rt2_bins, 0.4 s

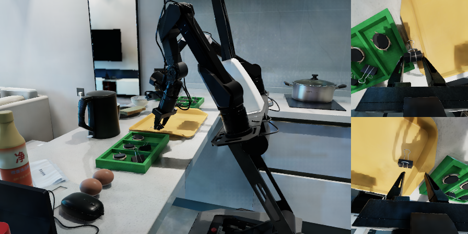R 391 -151 60, -2 -2 -100, 38 -92 1, 47. L 287 238 62, 38 -11 -92, -26 -96 1, 42. Camera -152 1132 389, 37 -89 -28, -92 -38 0

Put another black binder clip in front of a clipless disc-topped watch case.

0 128 137 128 129 127 118 138 126 151 128 128 127 120 178
